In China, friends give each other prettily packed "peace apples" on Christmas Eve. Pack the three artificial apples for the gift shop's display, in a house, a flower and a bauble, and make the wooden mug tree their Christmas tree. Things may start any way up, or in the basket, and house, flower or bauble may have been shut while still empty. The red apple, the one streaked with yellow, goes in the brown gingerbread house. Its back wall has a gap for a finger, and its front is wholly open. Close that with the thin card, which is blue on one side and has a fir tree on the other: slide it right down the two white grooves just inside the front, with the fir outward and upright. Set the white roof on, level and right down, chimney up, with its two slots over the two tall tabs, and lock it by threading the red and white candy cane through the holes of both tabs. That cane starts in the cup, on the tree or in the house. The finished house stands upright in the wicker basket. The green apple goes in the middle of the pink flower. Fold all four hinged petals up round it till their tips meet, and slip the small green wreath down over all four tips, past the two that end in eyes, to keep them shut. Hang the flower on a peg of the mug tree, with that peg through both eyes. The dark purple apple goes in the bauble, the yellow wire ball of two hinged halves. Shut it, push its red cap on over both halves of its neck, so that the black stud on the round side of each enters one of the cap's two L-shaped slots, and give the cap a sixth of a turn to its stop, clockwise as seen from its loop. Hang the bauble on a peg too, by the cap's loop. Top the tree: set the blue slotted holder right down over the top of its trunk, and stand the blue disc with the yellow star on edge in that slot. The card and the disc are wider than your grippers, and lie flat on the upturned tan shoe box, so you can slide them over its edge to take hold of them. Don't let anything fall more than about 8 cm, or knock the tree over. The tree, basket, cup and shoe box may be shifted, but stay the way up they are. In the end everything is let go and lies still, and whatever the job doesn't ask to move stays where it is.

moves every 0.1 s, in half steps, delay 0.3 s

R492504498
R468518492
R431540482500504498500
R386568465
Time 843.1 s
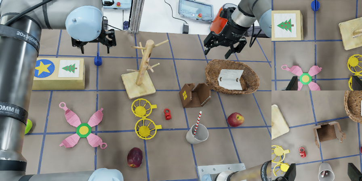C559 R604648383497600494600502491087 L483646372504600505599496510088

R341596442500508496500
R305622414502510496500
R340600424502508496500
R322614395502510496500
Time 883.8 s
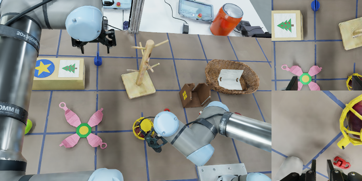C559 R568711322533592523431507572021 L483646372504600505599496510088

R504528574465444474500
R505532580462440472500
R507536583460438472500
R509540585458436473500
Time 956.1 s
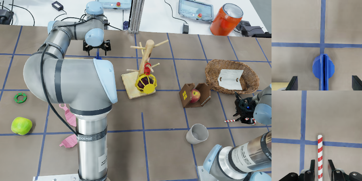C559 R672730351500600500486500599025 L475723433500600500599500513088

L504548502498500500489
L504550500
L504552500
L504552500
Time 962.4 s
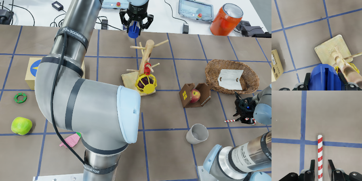C559 R672730351500600500486500599025 L520651411500600499599500486048

L502490494
L502492496
L500494498
hold
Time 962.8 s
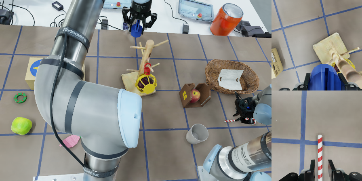C559 R672730351500600500486500599025 L522649409500600500599500485048

hold
hold
L533502486498506500490
L591502453498516500490
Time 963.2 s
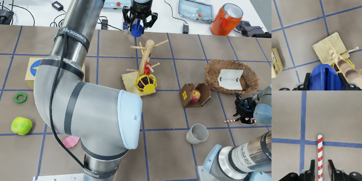C559 R672730351500600500486500599025 L522648409500600500599500485048

L622502435498522500490
L608504442500520500490
L577504456500514500490
L544504475500508500490
L523504487
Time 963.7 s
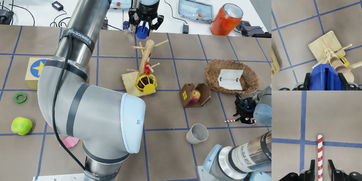C559 R672730351500600500486500599025 L532648404500600500598500479048

L510504495
L504502498
hold
hold
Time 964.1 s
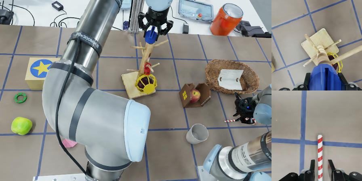C559 R672730351500600500486500599025 L537648401500600500597500475048

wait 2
L500504500502500500490
L500508498504502498490
L500508498
L500504498
L500506498
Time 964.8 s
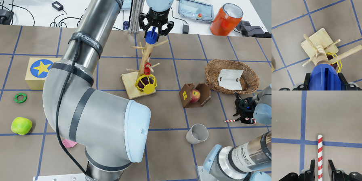C559 R672730351500600500486500599025 L537648401500600500597500475048

L500510500
L500514500
L500518500
L500520500
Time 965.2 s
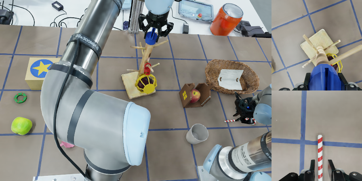C559 R672730351500600500486500599025 L537649400500600501597500474048

L500522500
L500524500
L500526500
L500526500
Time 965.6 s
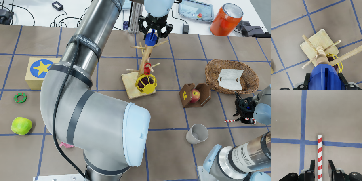C559 R672730351500600500486500599025 L537652400500600502597500474048

L500528500
L500520500500500500516
L500514500500500500516
L500506498500500500516
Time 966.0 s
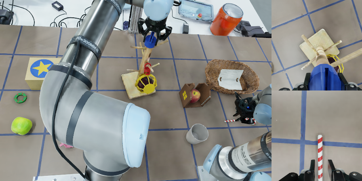C559 R672730351500600500486500599025 L537655401500600502597500474048

L500502498500500500516
L500500498500500500516
hold
hold
